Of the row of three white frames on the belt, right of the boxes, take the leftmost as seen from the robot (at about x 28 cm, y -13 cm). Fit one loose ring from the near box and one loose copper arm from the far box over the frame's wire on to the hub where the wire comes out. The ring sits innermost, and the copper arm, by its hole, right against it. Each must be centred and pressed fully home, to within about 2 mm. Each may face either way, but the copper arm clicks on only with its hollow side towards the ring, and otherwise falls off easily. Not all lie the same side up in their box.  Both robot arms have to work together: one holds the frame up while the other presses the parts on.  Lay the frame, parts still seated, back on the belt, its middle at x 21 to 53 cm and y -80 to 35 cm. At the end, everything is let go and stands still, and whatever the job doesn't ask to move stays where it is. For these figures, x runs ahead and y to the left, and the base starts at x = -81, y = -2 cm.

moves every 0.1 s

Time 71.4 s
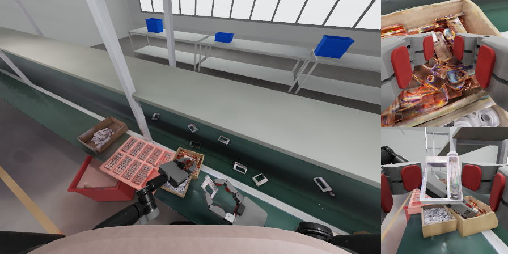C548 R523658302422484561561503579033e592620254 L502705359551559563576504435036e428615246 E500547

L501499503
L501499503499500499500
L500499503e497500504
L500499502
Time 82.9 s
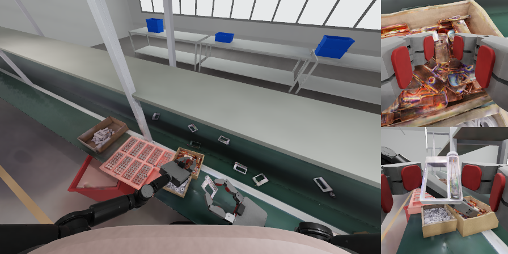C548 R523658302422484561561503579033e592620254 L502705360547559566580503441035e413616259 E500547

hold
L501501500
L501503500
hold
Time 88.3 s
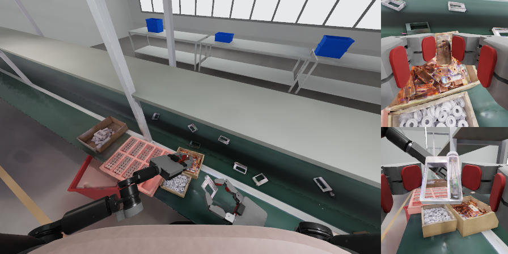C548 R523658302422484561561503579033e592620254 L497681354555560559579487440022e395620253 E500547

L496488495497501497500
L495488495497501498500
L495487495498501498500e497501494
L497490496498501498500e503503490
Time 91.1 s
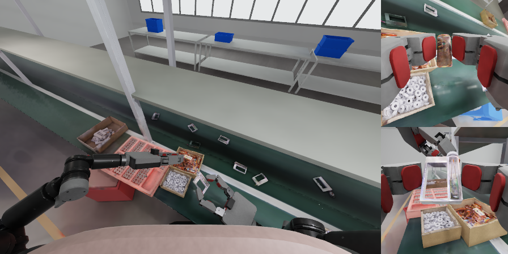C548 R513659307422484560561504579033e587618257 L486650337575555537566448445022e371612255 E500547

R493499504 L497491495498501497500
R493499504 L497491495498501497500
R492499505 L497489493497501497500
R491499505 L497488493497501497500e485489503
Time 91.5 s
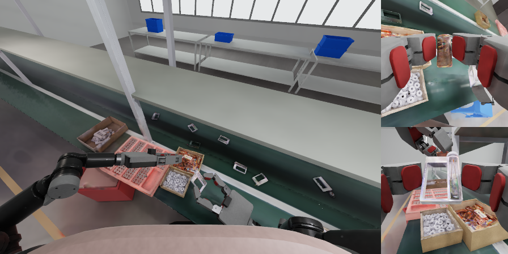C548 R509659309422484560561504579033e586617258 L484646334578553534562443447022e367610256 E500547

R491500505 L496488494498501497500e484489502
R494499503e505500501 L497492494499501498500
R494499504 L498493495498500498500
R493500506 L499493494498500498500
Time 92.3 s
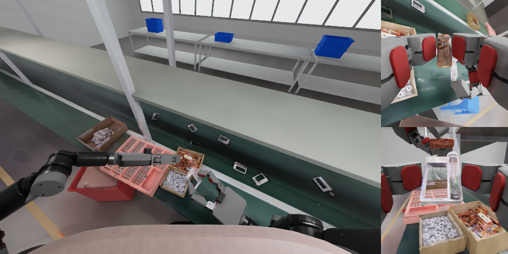C548 R503659313422484560561504579033e586617259 L483641330581550529558436450022e359604256 E500547

R495500503 L502499497
R495500503e506501499 L503500497499500499500
R496500503 L503500498
R497499503 L502500498
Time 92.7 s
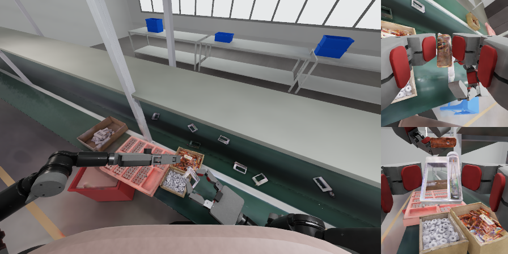C548 R501658314422484560560504580033e587617259 L483641330582550529558435450022e359604256 E500547

R496499502 L502500498
R496499502 L502499498e496496502
R497499502 L502499498e495495502
L501501498
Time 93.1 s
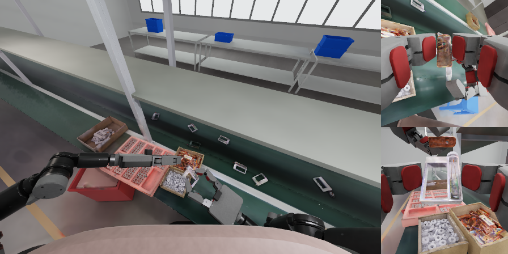C548 R500659315422484560561504579033e587617259 L484641329582550529557435450022e359604256 E500547

Re507502498 L502500498
R499500500e507502497 L502500498499500499500
R499500502 L502500498
R498499501 L502500498
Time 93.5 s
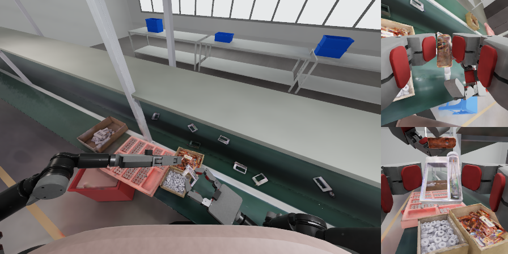C548 R499658316422484560561504579033e589617259 L485642329582550529557434451022e359604256 E500547

R498499501 L502500498
R498500501 L503500498e497496502
R498500500 L503500498e496495503
R498500500 L502501497500501499500
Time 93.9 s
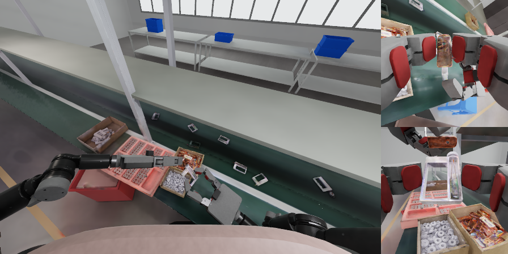C548 R499658316422484560561504579033e589617259 L486642328582549529556434451022e358603257 E500547

L501500499
L501500499
L502500498
L503500498
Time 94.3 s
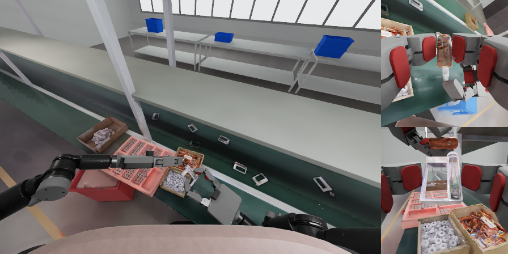C548 R498658316422484560560503580033e589617259 L486642328582549529556434451022e358603257 E500547

L502500499
hold
Le498496503
Le497496503
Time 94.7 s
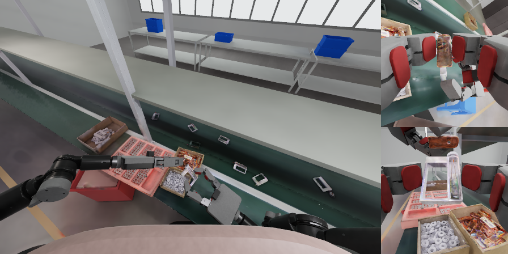C548 R498658316422484560561503580033e589617259 L487642327583548528556433451022e358603257 E500547

hold
hold
hold
L501502499499501500500
L502503499
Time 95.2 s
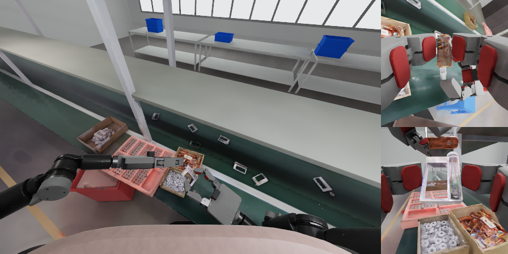C548 R498658316422484560561503580033e590617259 L487643327583549527555433451022e358602258 E500547

Re506501498 L502502500
Re506502498 L502502500499501501500
Re506501498 L502502500
Re506501498 L502501500
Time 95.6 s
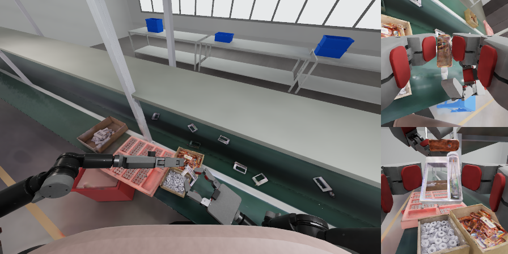C548 R498658316422484560561503580033e590617259 L488644327583550526556433451022e358602259 E500547

Re506501498 L502502499
Re506501498 L502502500499501501500
Re506501498 L501501500e500496506
Re506501498 L501501500
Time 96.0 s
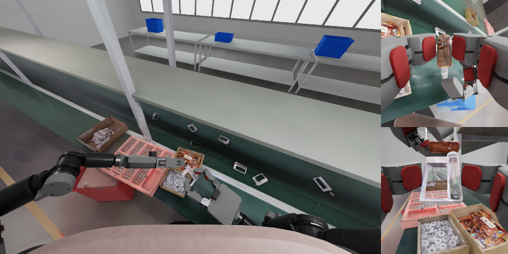C548 R498658316422484560561503580033e590617259 L488645327583551525556433451022e359602260 E500547

Re506501498 L501502500
Re506501498 L501501500
Re506501498 L502501499499501500500
Re506501498 L502502499
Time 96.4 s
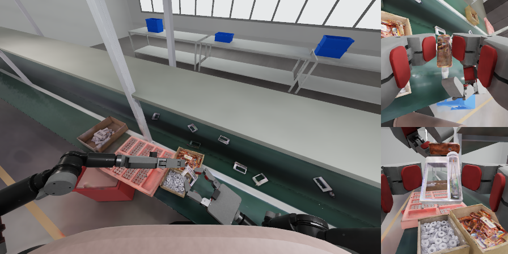C548 R498658316422484560561503580033e590617259 L489646326583551524556433451022e359602261 E500547

Re506501498
Re506501498 L501501500
Re506501498 L502502500500501501500
Re506501498
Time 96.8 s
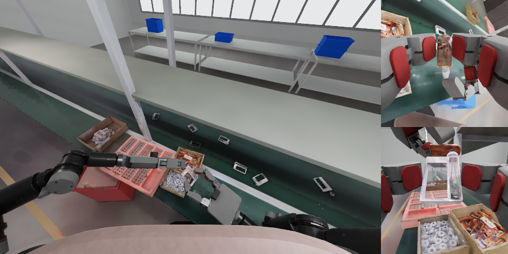C548 R498658316422484560561503580033e590618259 L489647326583552523556433451022e360601262 E500547

Re506501498
Re506501498
Re506501498
hold
L501500500
L502501499
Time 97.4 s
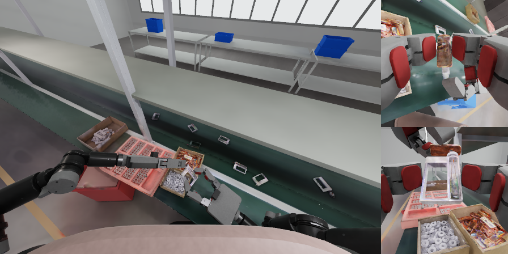C548 R498658316422484560561503580033e590618259 L490647326582552523556433450022e360601262 E500547

Re506501498 L502501499
Re506501498 L502501499
Re506501498 L502501499
Re506501498 L501502498
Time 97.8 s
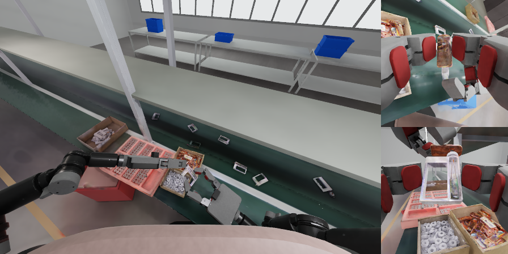C548 R498658316422484560561503580033e590618258 L490647326582552523556433450022e361602262 E500547

Re506501498 L501502498
Re506501498 L502501499e505506496
Re506501498 L502501499e506506497
Re505501498
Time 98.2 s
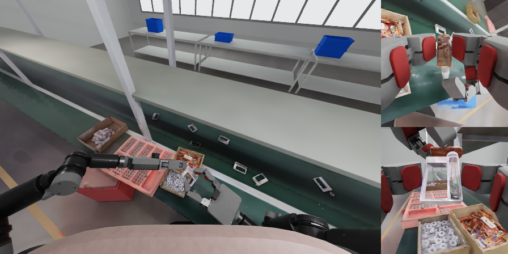C548 R498658316422484560560503580033e590618258 L491648326582552523556433451022e362604261 E500547

Re505501498
Re505501498
Re505501498
L501499499
L501499499
L501499498
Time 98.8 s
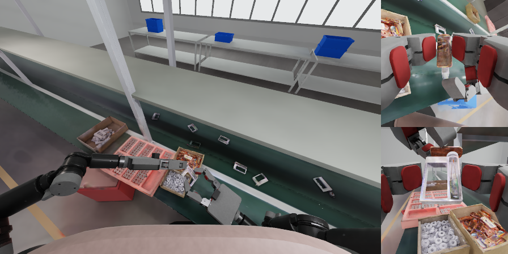C548 R498658316422484560560503580033e590618258 L491648326582552523556434450022e362604261 E500547

Re506501498 L502499498
Re506501498
Re506501498
Re506501498
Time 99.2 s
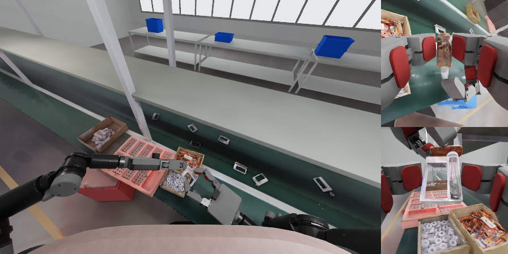C548 R498658316422484560560503580033e590618258 L491648325582552523556434450022e363604261 E500547

Re506501498
Re506501498
Re506501498
L499501500
hold
L499501500
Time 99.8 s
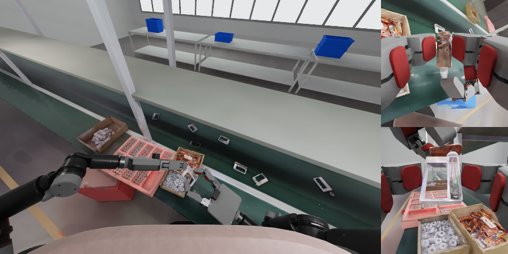C548 R498658316422484560560503580033e590618258 L492648325583552523556433451022e363604260 E500547

Re506501498 L499501501
Re506501498
Re506501498
Re506501498
Re506501498
L499498501499501501500
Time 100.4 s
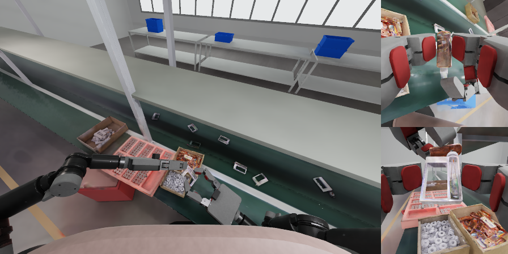C548 R498658316422484560560503580033e590618258 L492648325583552522555433451022e362603262 E500547

L498497501498502501500
L497496503496505503500
Re506501498 L497496504494507505500
Re506501498 L498495505494508505500
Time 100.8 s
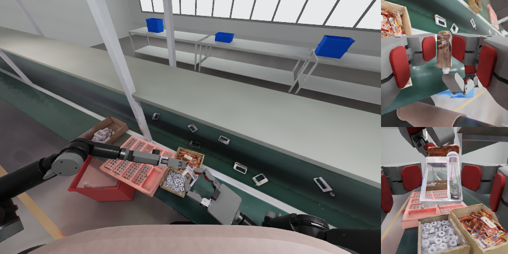C548 R498658316422484560560503580033e590618258 L490648325581558511555432451022e363596272 E500547

Re506501498 L498497505493509506500
Re506501497 L499497504495506504500
Re506501497 L501495504497504502500e516493515
Re506501498 L500499502496505503500e519493515
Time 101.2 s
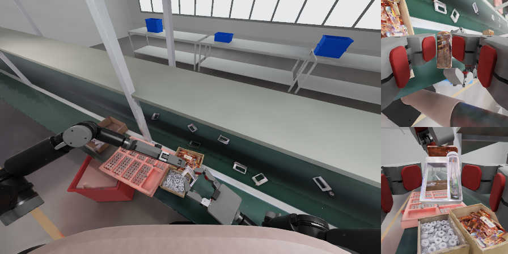C548 R498658316422484560560503580033e590618258 L489648326577564499555432451022e369589282 E500547

Re506501498 L501498502498503502500
Re506501498 L501497502
Re506501498
Re506501498
L501500500
L502501499
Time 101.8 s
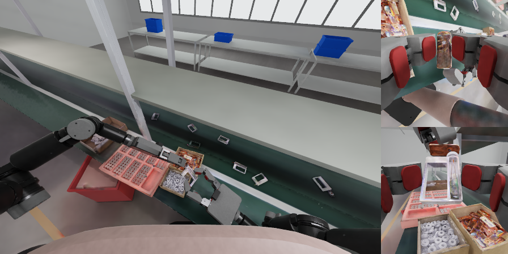C548 R498658316422484560560503580033e590618258 L489647327577564497555432451022e372588284 E500547

L502501499
Re506501498
Re506501498 L501500499
Re506501498 L502501499
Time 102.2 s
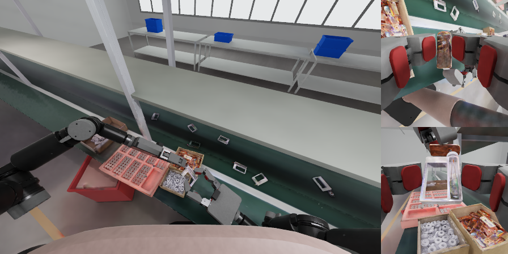C548 R498658316422484560560503580033e590618258 L490647326577564497555432451022e372588284 E500547

Re506501498 L502501499
Re506501498
Re506501498
Re506501498
Re506501498
Re506501498
L501501500
L502501499
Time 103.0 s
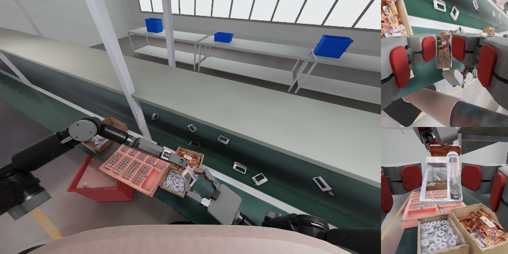C548 R498658316422484560560503580033e590618258 L490648326577564497555432451022e373588284 E500547

L502501499
Re506501498 L501502499
Re506501498 L501501499
Re506501498 L501501499
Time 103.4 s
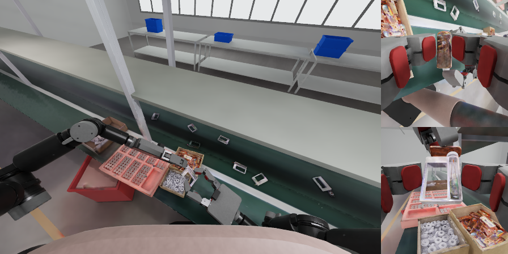C548 R498658316422484560560503580033e590618258 L491649326577564497555432451022e373589284 E500547

Re506501498 L501501499
Re506501498 L501501499
Re506501498
Re506501498
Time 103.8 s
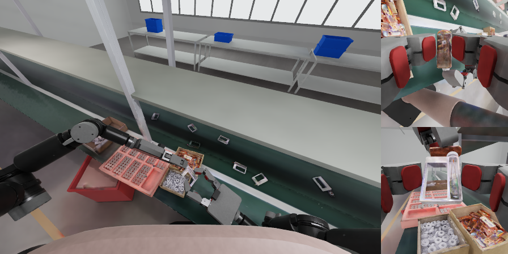C548 R498658316422484560560503580033e590618258 L491649326577564497555432451022e373589284 E500547

Re506501498
Re506501498
L500499500499501500500
L499498501
L499497502497503502500
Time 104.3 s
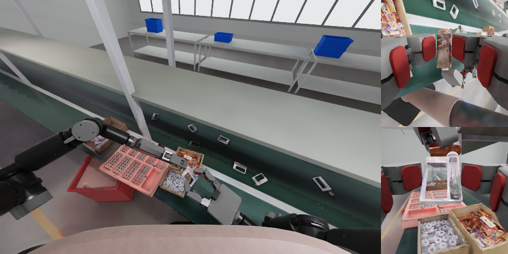C548 R498658316422484560560503580033e590618258 L491649325576565494555432451022e375588285 E500547

Re506501498 L499497502495506504500
Re506501498 L502496503496505503500
Re506501498 L504496501496504502500
Re506501498 L502498500498503501500
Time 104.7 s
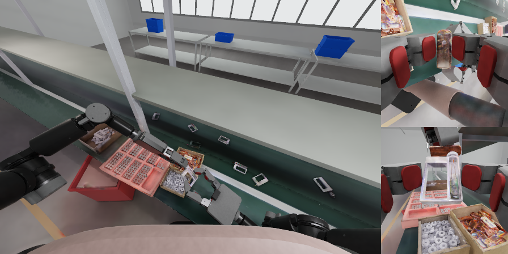C548 R498658316422484560560503580033e590618258 L491649326572568485554432451022e383582291 E500547

Re506501498 L502498501
Re506501498 L501498499
Re506501498
Re506501498
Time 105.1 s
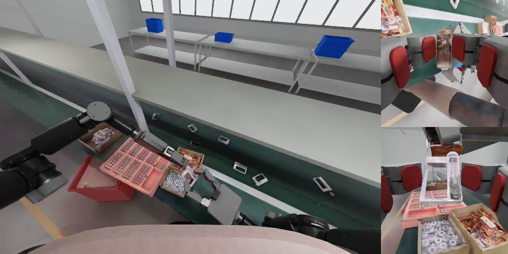C548 R498658316422484560560503580033e590618258 L492648326572568485554432451022e384581292 E500547

Re506501498
Re506501498
Re506501498
Re506501498
L500500501497503502500
L500500502495506504500
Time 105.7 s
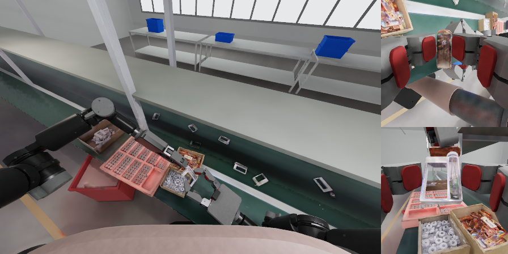C548 R498658316422484560560503580033e590618258 L491649326570569480554431451022e390577294 E500547

L502497502494507504500
Re506501498 L503497502494507504500
Re506501498 L502498501496503503500
Re506501498 L504497496498503501500
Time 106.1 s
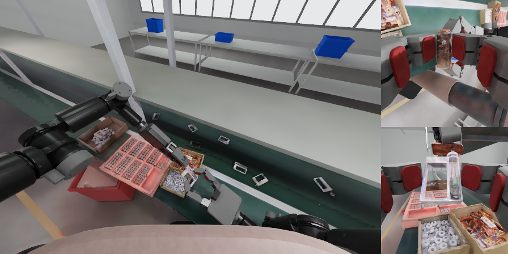C548 R498658316422484560561503580033e590618258 L492648326565571473554431451022e408563298 E500547

Re506501498 L502498500
Re506501498
Re506501498
Re506501498
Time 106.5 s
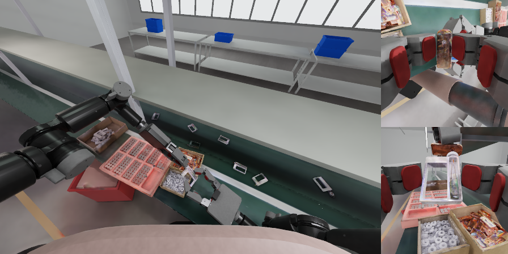C548 R498658316422484560560503580033e590618258 L492648326565571473554432451022e408564298 E500547

Re506501498
Re506501498
Re506501498
L500500500500500500500
L500501500
L500501499501499500500
Re506501498 L500501499e479527497
Re506501498 Le479527497
L498503498
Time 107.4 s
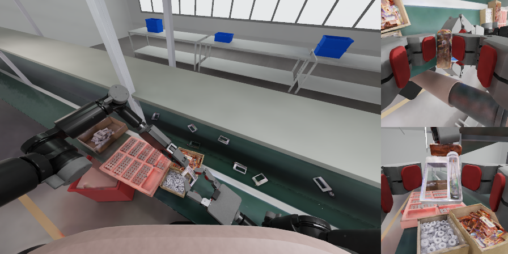C548 R499658316422484560561503579033e591618258 L492649326565571474554432451022e404570297 E500547

hold
hold
L498502499
hold
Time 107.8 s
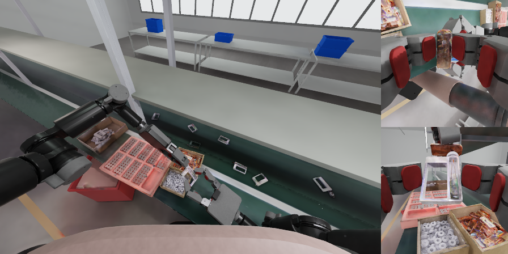C548 R499658316422484560561503579033e591618258 L492648326565571474554432450022e404570298 E500547

hold
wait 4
L501499500
L501500500
L501500501500500499500
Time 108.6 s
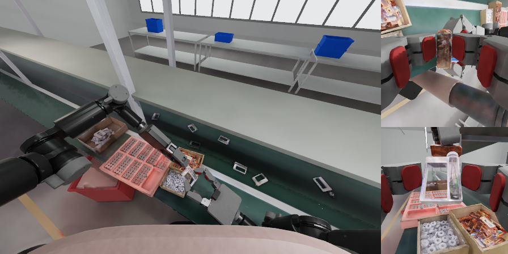C548 R499658316422484560561503579033e591618258 L492649326565571474554432451022e404570298 E500547

L501500500
Le495509498
L501500500e495509498
R497500501e522504491 L501504500
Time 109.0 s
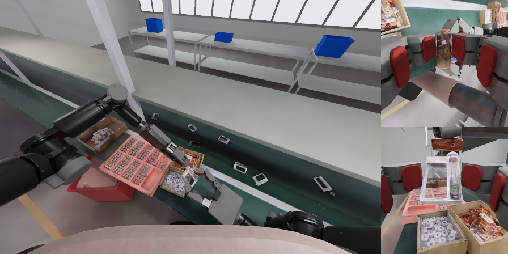C547 R500662312421487559560502580033e588618258 L492649323566571475554432451022e404572293 E500547

R496490502e526502489 L502502499
R499484501502500503500 L502499498500499500500e494508497
R499494500 L501501499e492512497
R502506497
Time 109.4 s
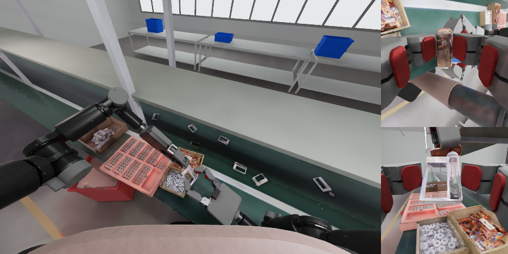C548 R498657317422483561561503579033e592618258 L493650326566570475554432451022e403573297 E500547

R502508497
R502506497
R502504498
R501502499
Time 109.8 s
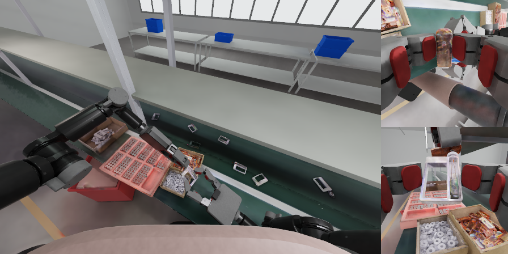C548 R499658316422483560561503579033e593618257 L493650326566571475554432451021e403573297 E500547

hold
hold
hold
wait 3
L500499499
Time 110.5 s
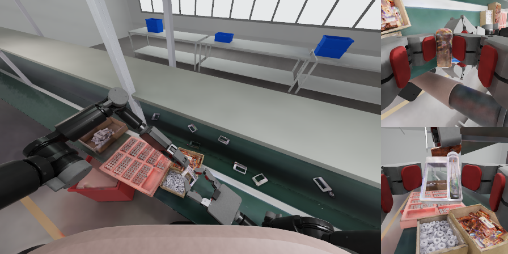C548 R499658316422484560561503579033e594618257 L493650326566571475554432451021e403573297 E500547

L499499499
hold
hold
L499499499
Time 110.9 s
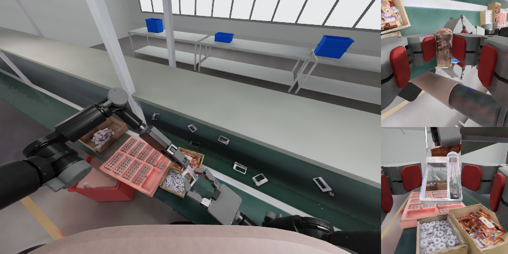C548 R499658316422484560561503579033e594618257 L493650326566570475554432451021e402574297 E500547

L498499499
hold
hold
hold
hold
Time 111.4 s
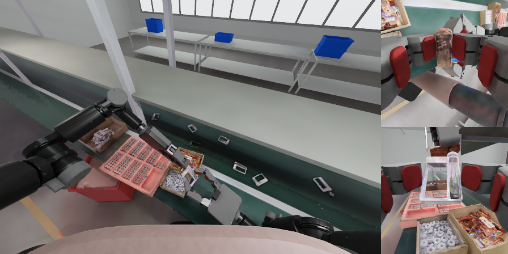C548 R499658316422484560561503579033e594618257 L493650325566570475554432451021e402574296 E500547

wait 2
L500501500
L500501500
L500501499
L500501499
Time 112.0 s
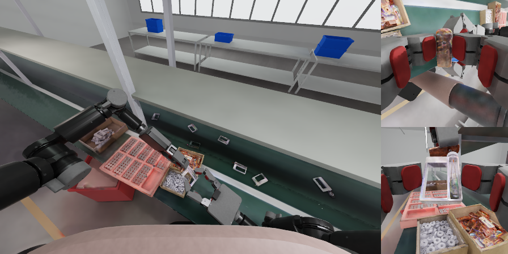C548 R499658316422484560561503579033e594618257 L492650325566570474554431451021e402575296 E500547

L501502499
hold
L501501499
hold
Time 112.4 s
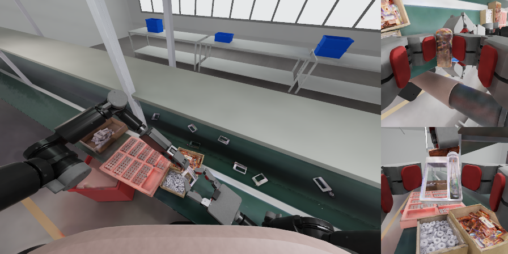C548 R499658316422484560561503579033e594618257 L493651325566570474554431451021e402575296 E500547

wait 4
L500500500
L500500501
L501500501
L501500501501500499500e497505498
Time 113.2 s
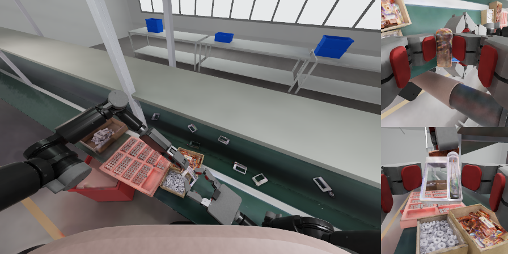C548 R499659316422484560561503579033e594618257 L493651325566570475554432451022e402575296 E500547

L501500501e496506498
L501501499
hold
hold
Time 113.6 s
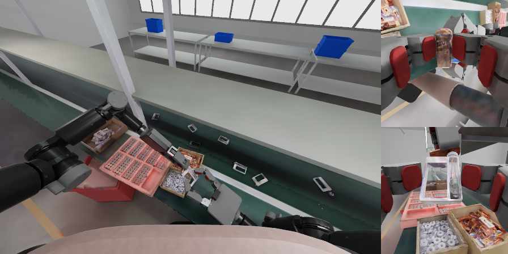C548 R499659316422484560561503579033e594618257 L493651325567570475553431450022e401577296 E500547

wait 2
L501500501
hold
L501500500
L502500500
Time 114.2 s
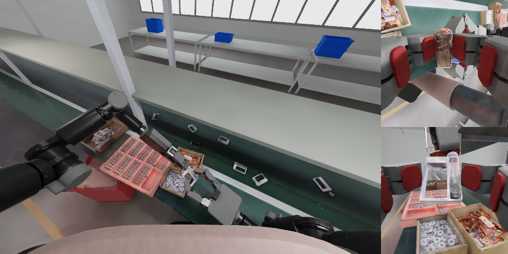C548 R499659316422484560561503579033e594618257 L493652325567570475554432451022e401576296 E500547

L502501500
L502501500500499500500e497505498
Le496505498
L501500500
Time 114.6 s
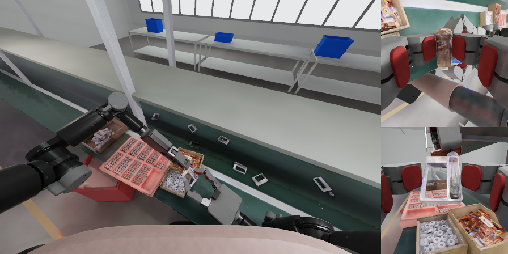C548 R499659316422484561561503579033e594618257 L494652325567570476554431451022e401577295 E500547

hold
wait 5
L499499500
L498498500
L498498500
